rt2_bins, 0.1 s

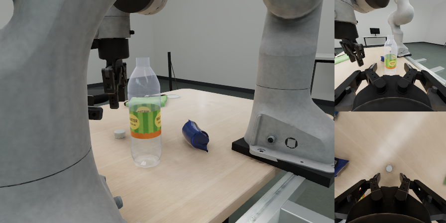R 313 -9 104, 0 -1 -100, 72 -70 1, 60. L 173 114 138, -25 -95 -20, -97 25 0, 85. Camera -239 281 256, 74 -61 -29, -64 -77 -1

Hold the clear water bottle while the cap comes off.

0 128 128 131 128 128 128 76 128 128 128 128 128 128 1
